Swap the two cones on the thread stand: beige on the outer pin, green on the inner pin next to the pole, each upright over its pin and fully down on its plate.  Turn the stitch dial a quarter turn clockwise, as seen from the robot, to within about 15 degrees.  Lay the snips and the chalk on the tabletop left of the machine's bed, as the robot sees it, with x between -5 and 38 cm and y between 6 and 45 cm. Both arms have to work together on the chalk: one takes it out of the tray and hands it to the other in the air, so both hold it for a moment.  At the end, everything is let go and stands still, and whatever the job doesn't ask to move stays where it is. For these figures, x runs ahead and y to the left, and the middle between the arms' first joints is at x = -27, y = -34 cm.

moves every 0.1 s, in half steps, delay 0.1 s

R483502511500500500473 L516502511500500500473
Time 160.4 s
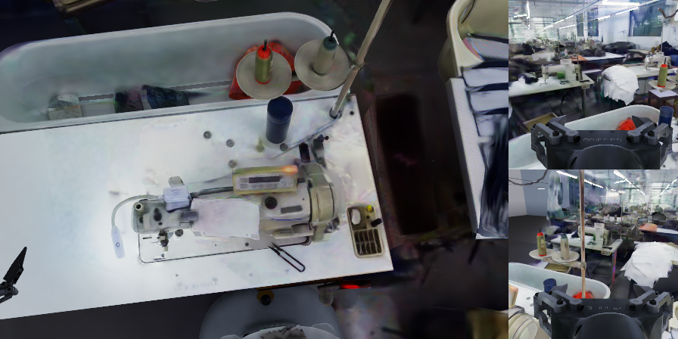C575 R623678293453528584587498549103e632695153 L396676266529525592595501470102e418687124

R469506523502502500473 L533504523500502500473
R453508530502500502481e508472494 L549508530500504498481e496466494
R449508532500500502494e512456493 L551508532502504498495e494454490
R449518530 L553514532
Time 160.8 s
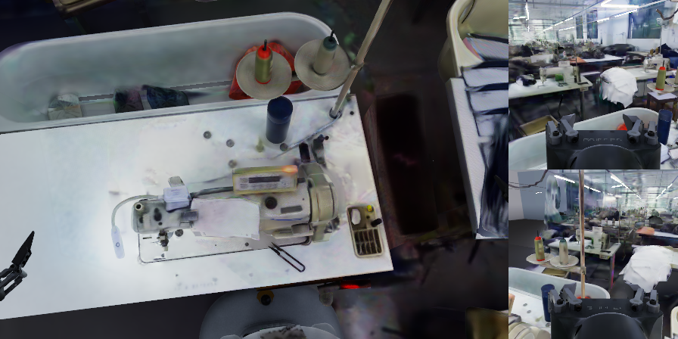C575 R617679299455527585588499547076e633693153 L403677272530523592595501469076e417684123

R445514530500500500500 L555510532
R447510532e516468505 L555508532e484474505
R445508532502500500500e522456507 L553508532500504500500e480466505
R447516530 L553512532500506500500
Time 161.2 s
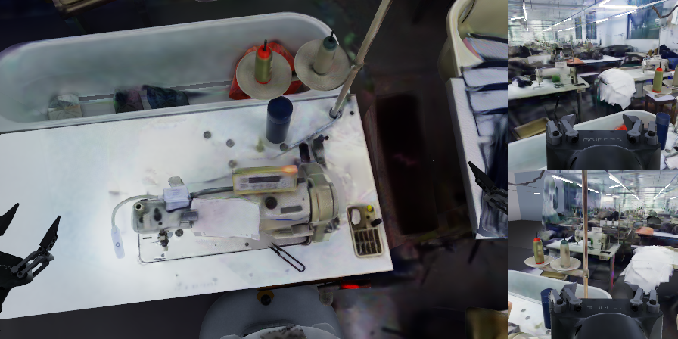C575 R608680305457526586589498545076e636688154 L411678278530523592595501469076e414681124

R445514528500500502500 L553510532
R447510530 L553508532
R445508532e529468529 L555506532500504498500e471478519
R445506532502500500500e533462533 L555508532e467474521
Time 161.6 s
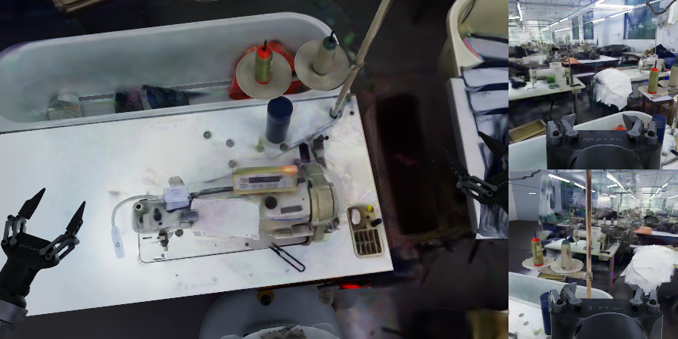C575 R598682312458524587590499544076e641684160 L422679286533522592594500467076e408678128

R447514530 L553512530500504500500
R445514528500500502500 L555510530
R447510530 L553508530500504498500
R445508530502500502500 L553506530
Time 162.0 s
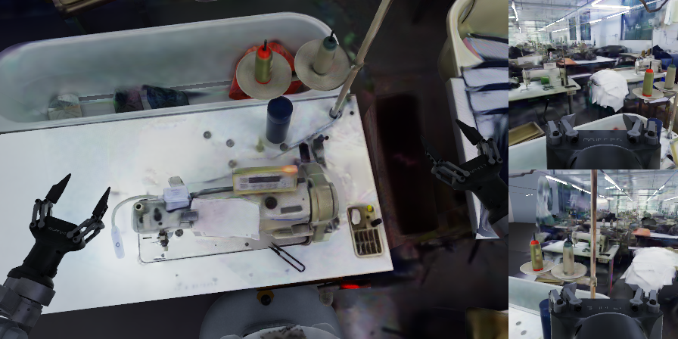C575 R590685318459524588591499542076e647680167 L431681292534522591594500465076e402675133

R447508532 L551506532
R445510530 L553506532502504500500
R447508530502500500500 L553506530
R447508530 L551508530500504498500
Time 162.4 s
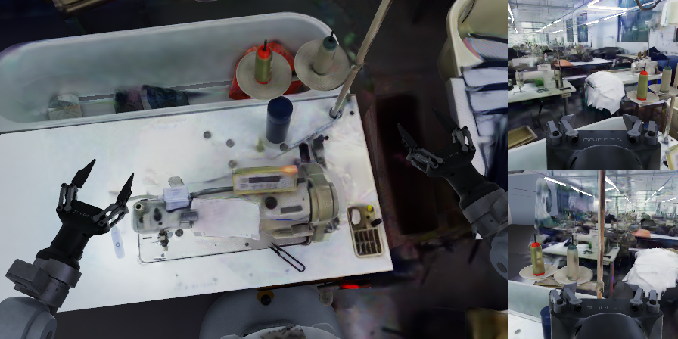C575 R581686325461523589591499541076e652677179 L440683299535521591593500464076e393674142

R445510528 L553508530
R447508530500500502500 L551508532502504498500
R449510532 L553506530
R447512530502500500500 L549508530
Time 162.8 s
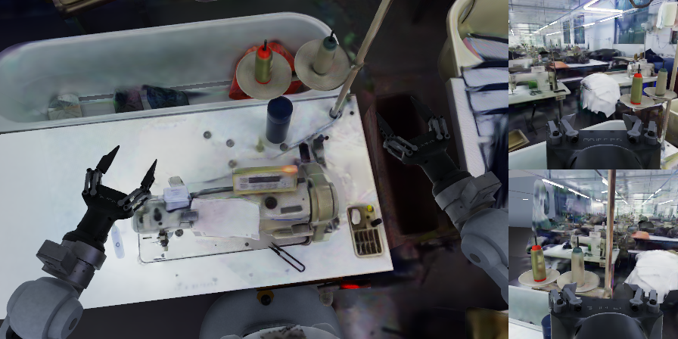C575 R569688332462521590592500539076e657672197 L451684307537520591593499462076e384672157

R451510532 L551508530500504500500
R452514534500500500500 L551508530
R454514536 L547508532
R456516538500502500500 L547508532500504498500
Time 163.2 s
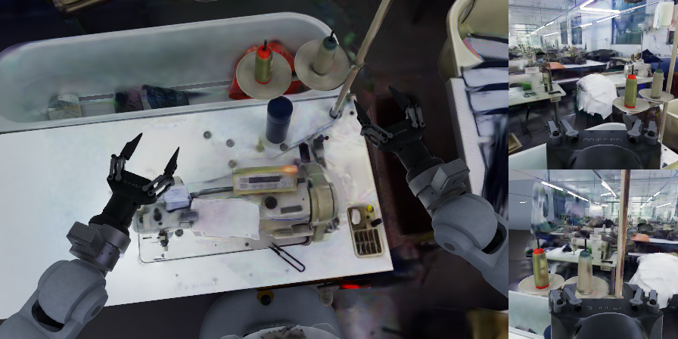C575 R561689338463520591592500538076e658667213 L460685312538520590592499461076e378669171

R458514538 L547510532
R458516540 L543512534
R462514544 L547510532500502500500
R466514547 L545510532
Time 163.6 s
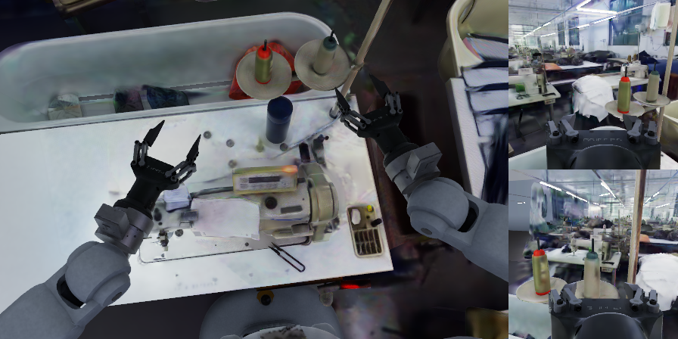C575 R553691347463519591593500537076e655663231 L470686319540519590591499459076e375666189

R468512547500502500500 L543512534500502498500
R472512549 L545512534
R470512549 L543512534
R476512551 L545510534500502500500
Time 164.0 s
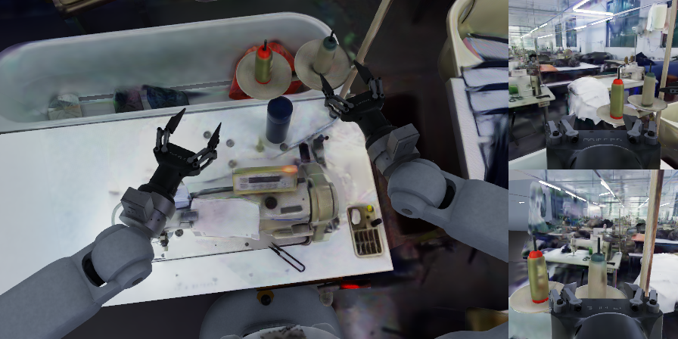C575 R546694356464519591593500537076e650660245 L480688326542518589591498458076e375664206

R478510551 L545510534
R484510541 L540510538500502500500
R489506532 L542508538
R493504516 L536508542
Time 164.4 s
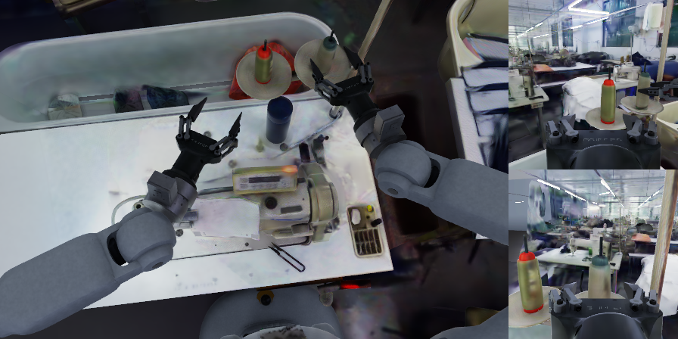C575 R543695365464519591593500537076e646659253 L490690333543518588590498456076e379662223

R498500506 L538508542502502498500
L536508546e529484561
L534508548e531480561
L530508547
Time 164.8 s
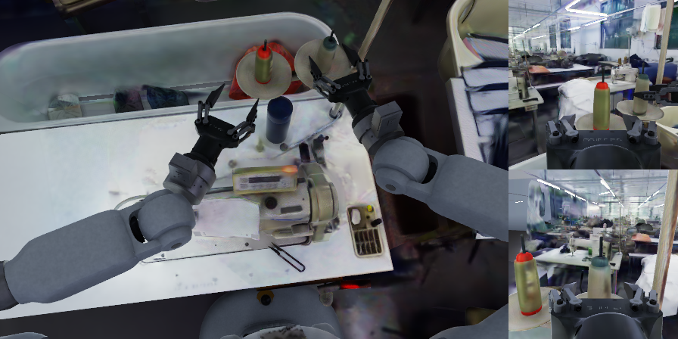C575 R542695366464519591593500537076e645659255 L499692342545517588589498455076e385661237

L528510549
L526510549
L522508547
L512504535
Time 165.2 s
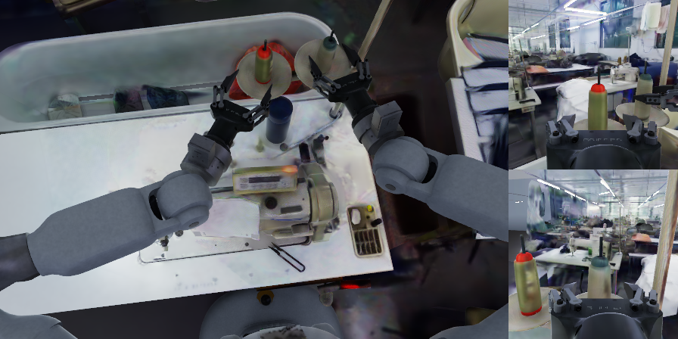C575 R542695366464519591593500537076e645659255 L505694351545517588589498455076e392659247

L511504529e517486521
L511502527e517484521
L509504524
L507504520
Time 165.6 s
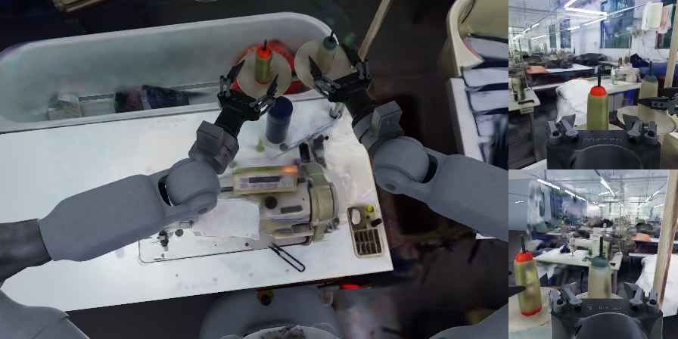C575 R542696366464519591593500537076e645659255 L508694356545517588589498455076e395658251

L505504514
L503504512
L503504512
L506502510
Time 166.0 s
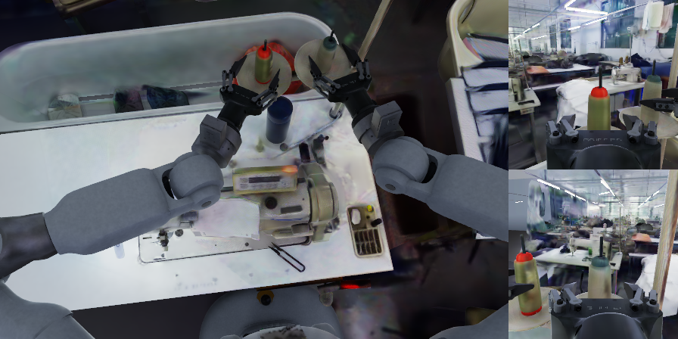C575 R542696366464519591593500537076e645659255 L509695359544517588589498455076e397658254

L506502510e508488508
L506500510e510486508
L502500508
L500500504
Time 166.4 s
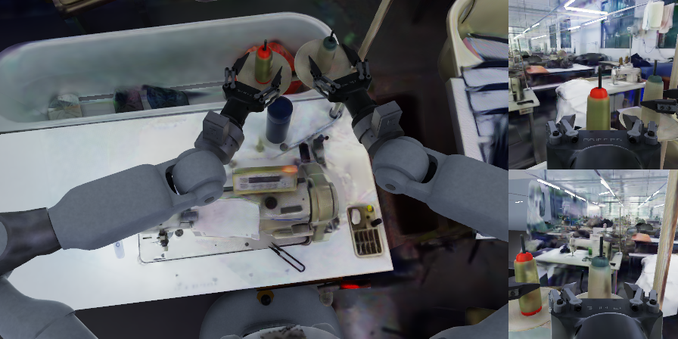C575 R542696366464519591593500537076e645659255 L510695361544517588589498455076e398657255

hold
hold
hold
R500500496500500500460 L500500500500502500460
R500500492500500500460 L498500498500502500460
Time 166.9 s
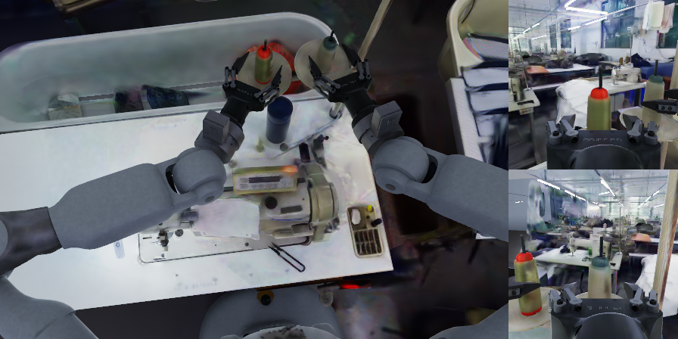C575 R542696366464519591593500537065e645659255 L510695360545517588589498455064e399657255

R500500494500500500460 L496500500500500500460
R502500498500500500460 L498500500500500500460
R504500500502500500466 L500500498500500500466
R504500500502502500466 L500500498500500500466
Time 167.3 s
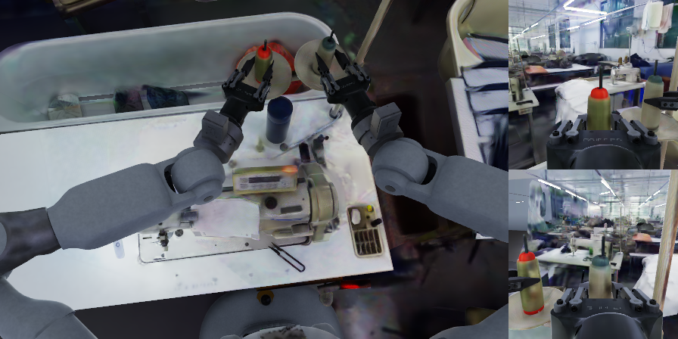C575 R541695365464519591593500537035e645659255 L510695361545517588589498455035e398656255

R504478500500502500466 L500480498500500500466
R500454498 L500458500
R500410500 L502422502
R500388500 L502402500
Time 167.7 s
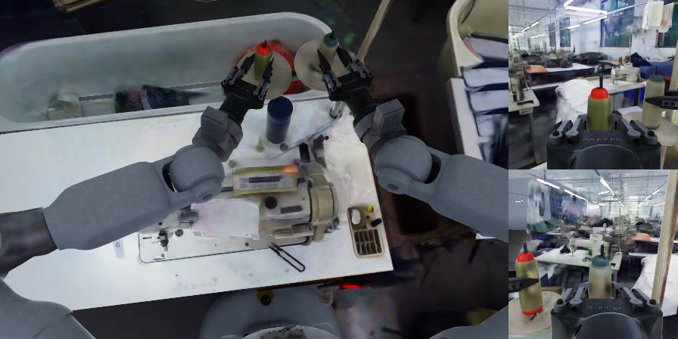C575 R542691365464521591593500536035e645657254 L509691360545518588589498455035e398654254

R498370502 L502386500
R500372502 L502386498
R504382500 L502392500
R508394500 L500400502
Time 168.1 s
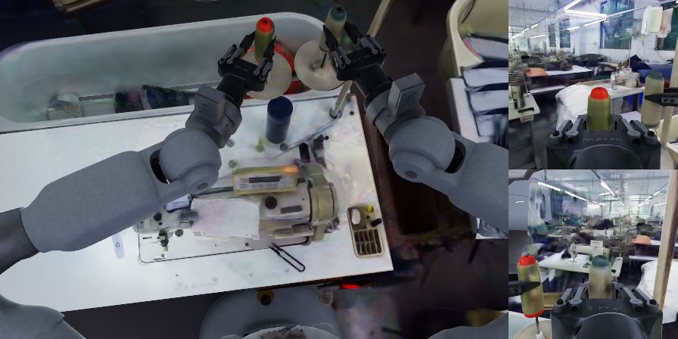C575 R542665365464520591593500537035e647652250 L510667360545518588589498455035e397645251

R521426487504498500490 L512420505
R535448474 L528436505
R546478464500498500490 L544466506
R542488460502496500490 L550482508
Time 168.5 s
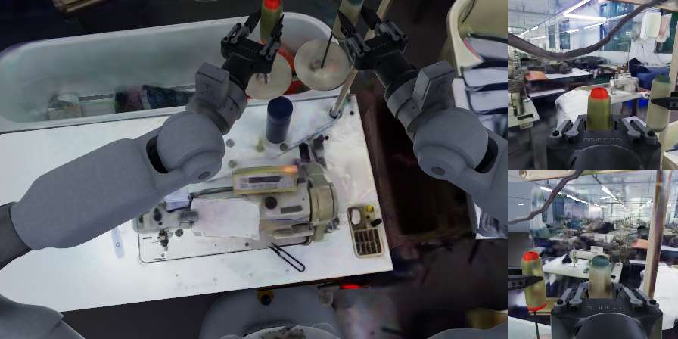C575 R547655360462520590592500539035e650653243 L515655361545517588589498455035e401640253

R546494460502496502490 L552494508
R546496460 L552494508
R548494460502498500490 L552496510
R544494460502496500490 L554496510
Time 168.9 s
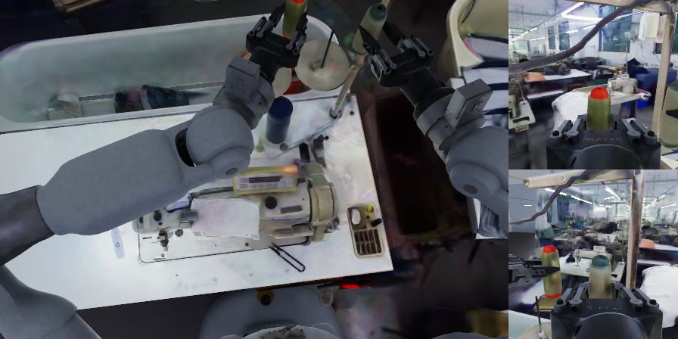C575 R555656353459520589591501541035e655658232 L524655362545517588589498455035e408638259

R546492462 L552498510
R539494468502498500490 L546498508
R527494477 L530496505e525508519
R521496487 L524496505e521508517
